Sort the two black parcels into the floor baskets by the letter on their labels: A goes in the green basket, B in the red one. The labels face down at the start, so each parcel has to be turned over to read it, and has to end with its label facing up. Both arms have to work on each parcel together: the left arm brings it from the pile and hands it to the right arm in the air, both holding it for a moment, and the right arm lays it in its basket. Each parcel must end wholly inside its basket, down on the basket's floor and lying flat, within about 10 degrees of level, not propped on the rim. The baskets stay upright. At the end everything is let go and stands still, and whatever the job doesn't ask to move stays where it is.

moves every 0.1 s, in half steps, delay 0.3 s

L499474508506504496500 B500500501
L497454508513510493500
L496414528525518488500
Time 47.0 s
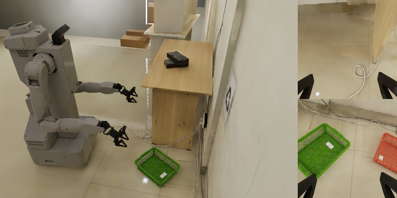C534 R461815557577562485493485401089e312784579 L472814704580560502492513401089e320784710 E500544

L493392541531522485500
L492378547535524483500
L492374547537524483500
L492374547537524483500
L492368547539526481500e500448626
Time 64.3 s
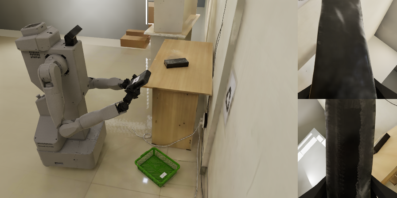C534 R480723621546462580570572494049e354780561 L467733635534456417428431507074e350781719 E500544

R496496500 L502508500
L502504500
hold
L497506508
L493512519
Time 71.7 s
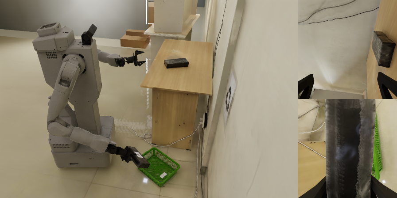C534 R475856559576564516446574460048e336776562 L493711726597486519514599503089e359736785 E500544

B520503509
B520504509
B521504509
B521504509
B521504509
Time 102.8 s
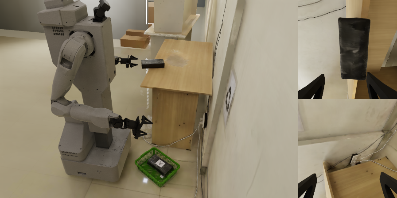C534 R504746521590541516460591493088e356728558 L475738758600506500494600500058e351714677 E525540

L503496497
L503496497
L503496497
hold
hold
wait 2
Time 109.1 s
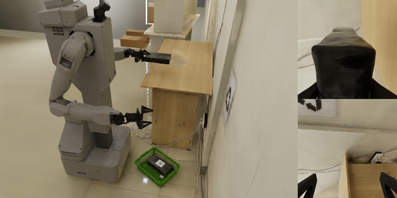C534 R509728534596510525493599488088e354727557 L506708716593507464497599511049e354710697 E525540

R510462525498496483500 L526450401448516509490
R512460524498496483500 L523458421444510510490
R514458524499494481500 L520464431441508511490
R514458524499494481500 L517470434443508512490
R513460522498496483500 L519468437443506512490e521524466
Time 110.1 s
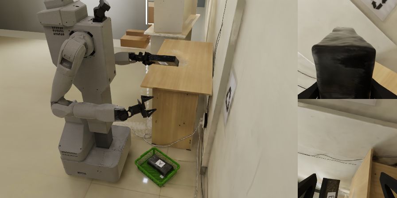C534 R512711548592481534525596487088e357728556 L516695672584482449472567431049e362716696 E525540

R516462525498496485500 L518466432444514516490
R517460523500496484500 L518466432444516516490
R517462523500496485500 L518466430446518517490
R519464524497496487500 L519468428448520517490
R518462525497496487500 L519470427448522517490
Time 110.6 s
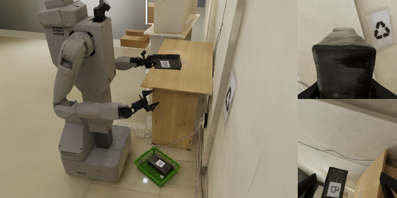C534 R515702554587469538538592487088e362730556 L521691655583473452456520413049e368722686 E525540

R521462524499498487500 L521472427450526518490
R521462524499498487500 L521474427452528518490
R521464524499498489500 L521472427452530518490
R521464524501498490500 L520472425452532516490
R521462524501498490500 L521474423454534517490
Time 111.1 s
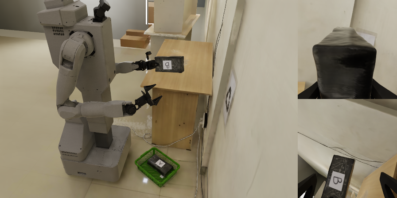C534 R519695561582461541548587487088e368732555 L525688636579467448439471426049e376727675 E525540

R522462527501498490500 L520476425454534517490e552514475
R522462527499498489500 L520472425454534517490e553512479
R522462527501498490500 L520474425456536517490
R522464525500498492500 L521476427456536517490
R522464525501498490500 L521474427454534517490
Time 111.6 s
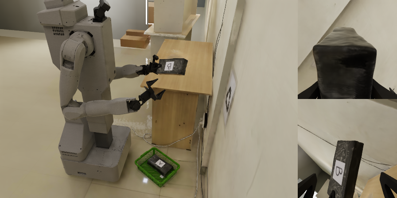C534 R524688568578455544555583488088e375733556 L529684617569457442432435466049e386731664 E525540

R518468519500498492500 L515474436461528513490e546504481
R515474514500500494500 L512476454471520509490e542504505
R508484508 L508484484487510503490
R503490503 L507490504
R502494501 L501488502
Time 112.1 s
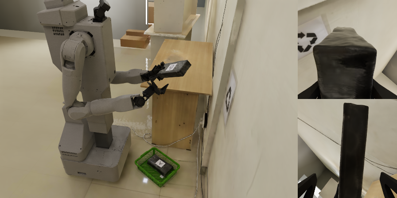C534 R528681573574450545560579489088e382734557 L533682599560447440440421510049e396733657 E525540

R502494501 L499488502
R502494499 L499488502
R502494499 L499488502
R500494500 L499490502
R500496500 L499490502
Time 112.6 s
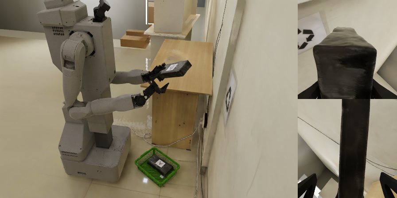C534 R528681573574450545560579489088e383734558 L534682599560447440440420511049e398733659 E525540

L500492500
L500494500
L500494500
L500496500
hold
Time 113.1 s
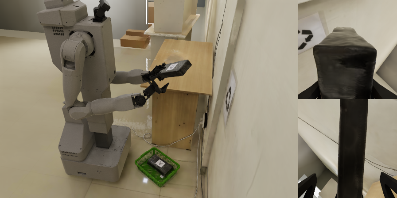C534 R528681573574450545561579489088e384734558 L534681599560446440440421511049e398733659 E525540

L500496500
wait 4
R509492504
R518488511
R532478519501498502500
R541472525
R545466526e553498495
R544466528502496501500e554498490
R535474517
R526480511
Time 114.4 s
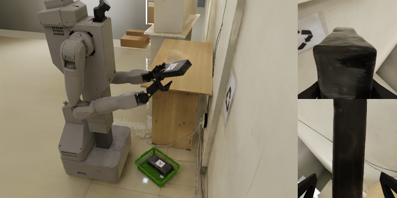C534 R536677578574450545559580490088e390734559 L534681599560446440440421511049e399733659 E525540

R513488506
R506494502e504496491
Re501498490
hold
hold
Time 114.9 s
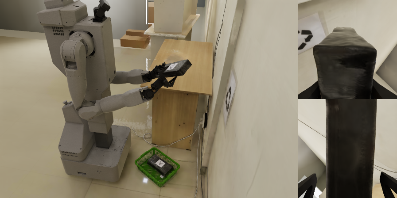C534 R541673581574450545560580491088e398734559 L534681599560446440440421511049e399733659 E525540

R500500500499500502460
R500500500499500502460
R500498500500500500460
R500498500500500500460
R498496499500500500460
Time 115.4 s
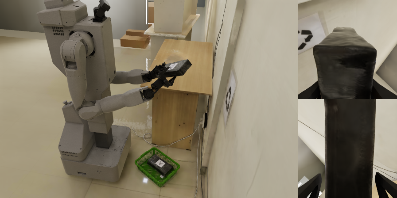C534 R541673581574451545559580491055e398734558 L534681599560446440440421511049e399733659 E525540

R498496499500500500460
R499498502500500500460
hold
hold
hold
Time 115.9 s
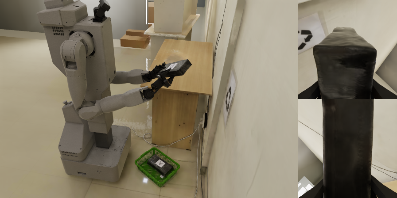C534 R542673581574451545559580491048e398734558 L534681599559446440440421511049e399733659 E525540

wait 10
L500498500502500501540
L500498500502500501540
L500498500500500500537
R501496498 L500502500500500500516
R499492498
R498492499
R498494499
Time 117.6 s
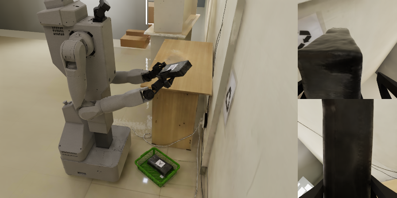C534 R542675581575452546558581490048e398734558 L533680599559445440439422512089e399734659 E525540

R498496499
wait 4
R493504471501504502490 L491508510
R488512445503508505490 L480518522
R478528403505514512490 L472526528
R473544377506518516490 L467532531e463490552
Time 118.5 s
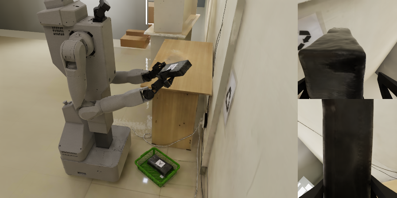C534 R542674581575451545558581491048e396734558 L533679600558445441438422512089e397733660 E525540

R464544369508520517490 L468524533e465490555
R466544371508520517490 L468522535504498499500
R465542375508520517490 L475512541511492497500
R467542373506518516490 L480500551516488496500
R467540373506518516490 L491482549520484493500
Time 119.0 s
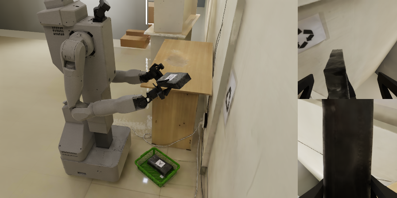C534 R535682549586457528547587488048e386734555 L527687607559446440439422511089e391732668 E525540

R468540371506518516490 L500474548523482492500
R468540371509518515490 L503468544523482492500
R469542374509518515490 L503466544523482492500
R470542372508520517490 L503468544525482492500
R468542371506520516490e499496489 L503470542525482492500
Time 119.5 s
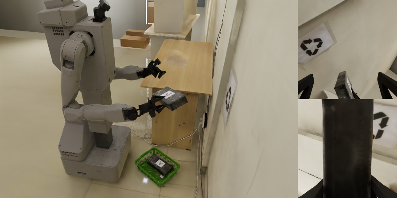C534 R527692515594468509533593488048e378733551 L526683620564452441434426489089e386730676 E525540

R468540371506518516490e505496489 L503468544523482492500
R470542372509518515490 L503468544523484492500
R466550379510522517490 L503468544523482492500
R461556382509526519490 L505468543525482492500e500492523
R448574399513532522490 L503468542523482492500
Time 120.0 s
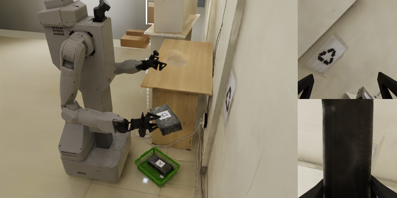C534 R517704481598482490517598490048e376733548 L527677631571459442433435464089e386729683 E525540

R437592417514534524490 L503468542523482492500
R428610452516536527490 L503470542524482494500
R421630477519538530490 L503470542524484494500
R420634504519538530490 L503468542523484492500
R420628514518538527490 L504470540525482492500
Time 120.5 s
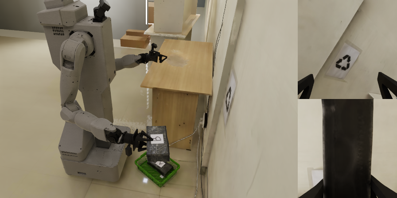C534 R504721455592502461496600498048e375733551 L529670643578465448437450440089e387728689 E525540

R421624518518538527490e465486561 L503470542525482492500
R423626519518538527490e464484542 L503468542523484492500
R419628516515536529490 L505470543522482494500
R411624507515538531490 L506470541524482494500
R419626518517538529490e491492525 L502468540525484492500
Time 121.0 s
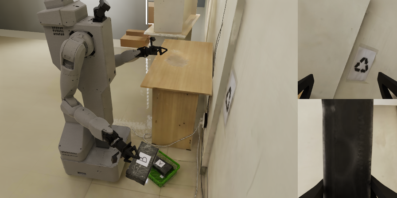C534 R486755459570532436475595520048e370731568 L531662655583469454445469422089e389726696 E525540

R424624521518538527490e490494506 L503468542525484492500
R423620517515536529490 L506470541525482492500e508490523
R414618506513538530490 L506470541524482494500e509490521
R433598509513530522490e508502486 L504474532518486494500
R465570514510520515490e499502471 L502478523514490495500
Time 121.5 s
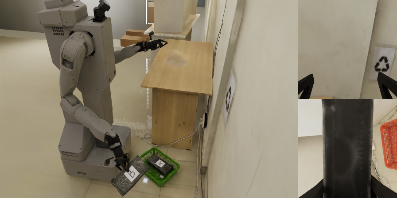C534 R464786462534555424462582543048e367730573 L533656666588473461458490410089e391724704 E525540

R487528501504506509490 L499486510507496498500
R488500484497504503490 L499492504
R497492489 L499496498
R501496498 L499496498
L499496498
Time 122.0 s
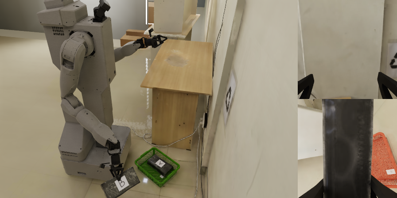C534 R453802463514564424461574555048e369731572 L533652672590474466465500407089e392723707 E525540

L499494498
L499496498
L500496500
hold
R502496501
R502496501
R502496501
hold
R500496500
R500510500e501512498 L500512500e499512498
R500524500e501526498 L500526500e499526498
R500538500e500538500 L500538500e499538498
R498546499e500544500 L500544500e498544499
R498546499e500546500 L500546500e498546499
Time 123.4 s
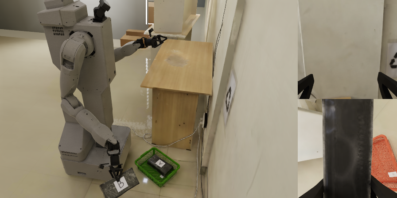C534 R453803463514563424461574555048e369732571 L533653671590474466464500407089e392724707 E525540

R500546500e500546500 L500546500e498546499
R500546500e500546500 L500546500e498546499
R500546500e500546500 L500546500e498546499
R500546500e500546500 L500546500e498546499
R500546500e500546500 L500546500e498546499
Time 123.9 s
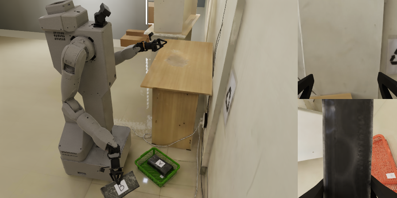C534 R453812463514564424461574555048e369740571 L533662671590474466464500407089e392732707 E525540

R500546500e500546500 L500546500e498546499
R500546500e500546500 L500546500e500546500
R500544500e500546500 L500546500e500546500
R498544499e500546500 L500546500e500546500
R500544500e500546500 L500546500e500546500
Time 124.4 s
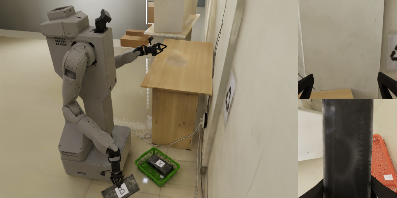C534 R453821463514564424461574555048e369749571 L533671671590474466464500407089e392741707 E525540

R500546500e500546500 L500544500e500546500
R498546499e500546500 L500544500e500546500
R498546499e500546500 L500546500e498546499
R500546500e500546500 L500546500e498546499
R500546500e500546500 L500546500e498546499
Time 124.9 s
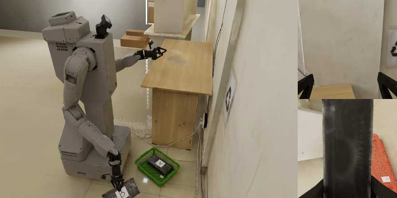C534 R453829463514564424461574555048e369758571 L533679671590474466464500407089e392750707 E525540

R500544500e500546500 L500546500e500546500
R500544500e500546500 L500546500e499546502
R500546500e501546498 L500546500e500546500
R500546500e501546498 L500546500e500546500
R500544500e500546500 L500546500e500546500
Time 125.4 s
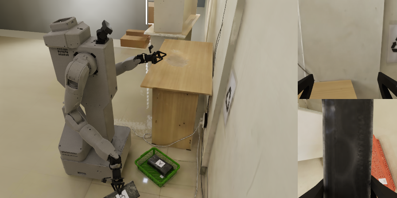C534 R453838463514564424461574555048e369766571 L533688671590474466464500407089e392758707 E525540

R500546500e500546500 L500544500e500546500
R500546500e500546500 L500544500e500546500
R500544500e500546500 L500546500e498546499
R500544500e500546500 L500546500e498546499
R500546500e500546500 L500546500e498546499
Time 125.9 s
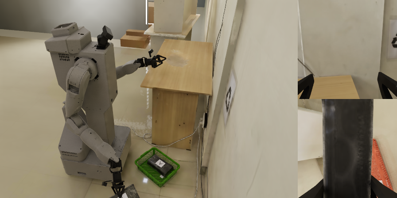C534 R453847463514564424461574555048e369775571 L533697671590474466464500407089e392767707 E525540

R500534500e500534500 L500532500e500534500
R500520500e500522500 L500522500e500522500
R502510501e500514500 L500512500e500512500
R502508501e500512500 L500510500e499512502
R500508500e500514500 L500508500e501512502
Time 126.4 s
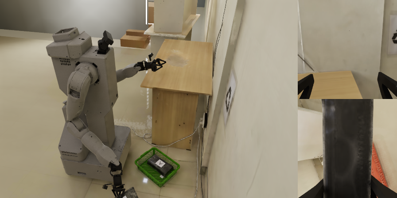C534 R453854463514564424461574555048e369782571 L533704671590474466465500406089e392774707 E525540

R500508500e498514499 L500508500e503514503
R500510500e498514499 L500510500e502514501
R498510499e498512499 L500510500e500512500
R496510499e498512499 L500508500e502512501
R498508499e498514499 L500508500e501514502
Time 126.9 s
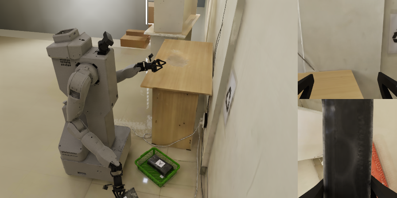C534 R454855463514564424461574555048e369784571 L533705671590474466465501406089e392775707 E525540

R498510499e498514499 L500508500e502514501
R496510499e498512499 L500510500e500512500
R498510501e498512501 L500508500e501512502
R500508500e498514499 L500508500e501512502
R498510499e498512499 L500510500e501512502
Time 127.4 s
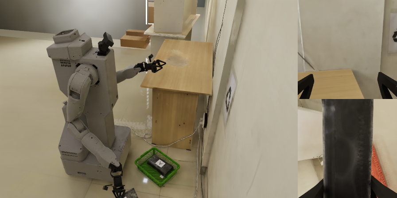C534 R454857463514564424461574555048e369785571 L533706671590474466465501406089e392777707 E525540

R496508499e498508499 L500508500e498508499
R496504499e498506499 L500504500e500506500
Re498506499 Le502506501
Re498506499 Le501506502
Re498506499 Le499506502
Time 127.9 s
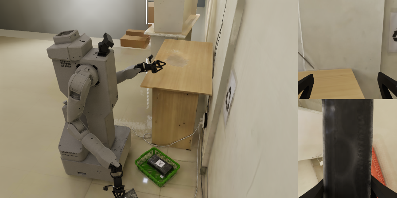C534 R454858463514564424461574555048e369786571 L533707671590474466465501406089e392778706 E525540

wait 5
R500504500
hold
hold
hold
R500504500
hold
hold
R498504501
R499504502 B499494505
B499489510
B499484514
B499481515
B499480516
B499480517
B499480516
B499480516
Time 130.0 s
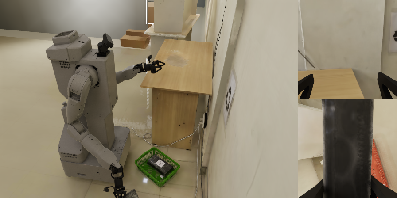C534 R457857460516563424460574554048e369786566 L531707671591474468467501406089e389778703 E525540

B499480516
B499480517
B499480517
B498480517
B498480517
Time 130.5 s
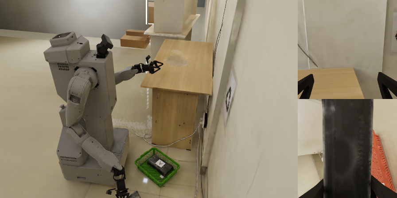C534 R462857456519563425458574552048e370786559 L527707670592474472471501404089e384778696 E525540

B498481516
B499481516
B499481516
B499480516
B499480517
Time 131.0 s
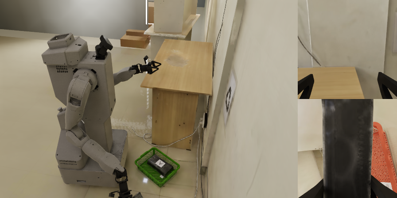C534 R468857453522563426455574550048e372786551 L523707669594474476476501403089e379778689 E525540

B499480517
B500480517
B500480517
B500480516
B500480516
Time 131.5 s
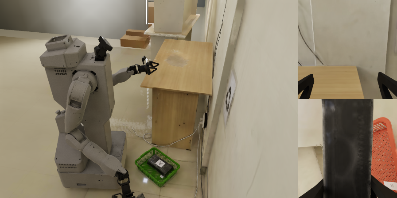C534 R473857450525563427453574548048e373786544 L519707668594474480480501402089e375778681 E525540

B501480516
B501480517
B502480517
B502480517
B502480516
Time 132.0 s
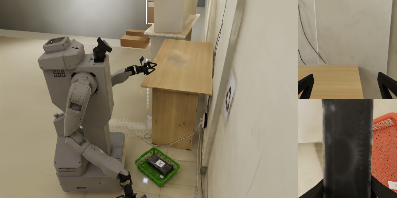C534 R479857446529563428451574546048e374786536 L515707667595474484484501401089e370778674 E525540

B502480516
B502480516
B502480517
B502480517
B502480517
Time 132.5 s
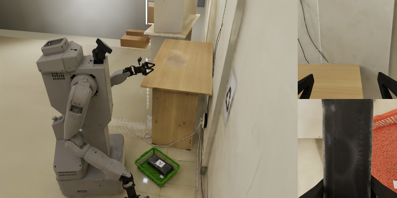C534 R485857444532563430449574544048e377786529 L512707666596474489488501401089e366778666 E525540

B502480516
B502480516
B502480516
B501480517
B501480517
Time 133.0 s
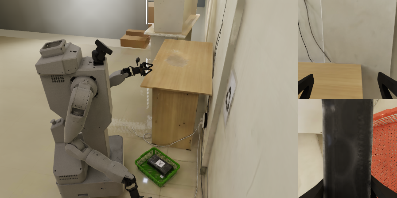C534 R491857441535563431447574542048e379786522 L508707664596474493493501400089e363778658 E525540

B501480517
B502480516
B502480516
B502480516
B502479517
